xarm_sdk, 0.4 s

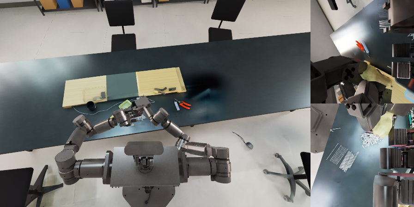R 462 49 173, -19 -4 -98, -98 9 18, 14, tips -59 -74 130, -64 -104 127, -32 -96 100, -5 -90 64. L 456 73 160, 51 -85 12, 10 -8 -99, 38, tips -58 86 126, -62 129 122, -40 156 128, -11 105 33. Camera -94 -28 1317, 47 -3 -88, -2 -100 2
right.set_servo_cartesian([461.8, 48.6, 173.4, 169.5, -3.2, -94.7])
right.set_gripper_position(95)
right.move_thumb(-59.2, -74.4, 129.7)
right.move_index(-63.6, -103.6, 127.5)
right.move_middle(-31.9, -96.3, 100.2)
right.move_ring(-5.5, -90.0, 64.1)
left.set_servo_cartesian([456.3, 73.2, 160.1, -83.3, 2.5, -149.0])
left.set_gripper_position(248)
left.move_thumb(-58.0, 85.9, 125.6)
left.move_index(-61.8, 128.8, 121.6)
left.move_middle(-39.8, 155.7, 127.7)
left.move_ring(-10.8, 104.5, 32.8)

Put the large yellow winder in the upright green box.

right.set_servo_cartesian([460.9, 50.1, 175.1, 169.5, -3.3, -94.8])
right.set_gripper_position(73)
right.move_thumb(-59.3, -73.9, 130.2)
right.move_index(-63.3, -103.0, 127.0)
right.move_middle(-31.8, -96.0, 99.7)
right.move_ring(-5.5, -89.9, 63.9)
left.set_servo_cartesian([456.5, 73.3, 160.1, -83.3, 2.5, -148.9])
left.set_gripper_position(0)
left.move_thumb(-57.7, 97.9, 111.0)
left.move_index(-55.4, 110.6, 109.9)
left.move_middle(-22.0, 97.5, 89.8)
left.move_ring(-11.0, 104.6, 32.2)
